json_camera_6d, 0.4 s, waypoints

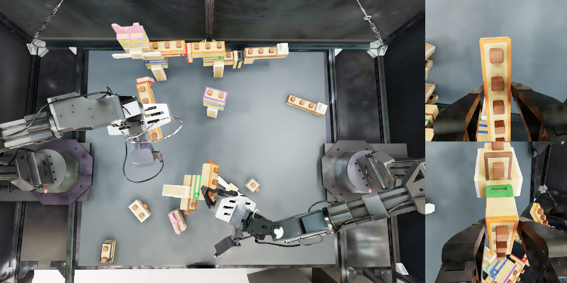R -10 127 679, -70 -27 66, -61 -26 -75, 31. L -168 -64 696, 7 1 100, -97 22 6, 31. Camera 850, 2 -11 -99
{"right": {"position": [-0.010, 0.127, 0.679], "rotation": [-0.374, 0.927, -0.017, -0.610, -0.260, -0.748], "gripper": 0.031}, "left": {"position": [-0.168, -0.064, 0.696], "rotation": [0.219, 0.975, -0.023, -0.973, 0.220, 0.065], "gripper": 0.031}}

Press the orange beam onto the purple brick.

{"right": {"position": [-0.011, 0.128, 0.679], "rotation": [-0.373, 0.928, -0.017, -0.610, -0.259, -0.749], "gripper": 0.000}, "left": {"position": [-0.108, -0.092, 0.652], "rotation": [0.632, 0.765, -0.120, -0.768, 0.640, 0.037], "gripper": 0.000}}
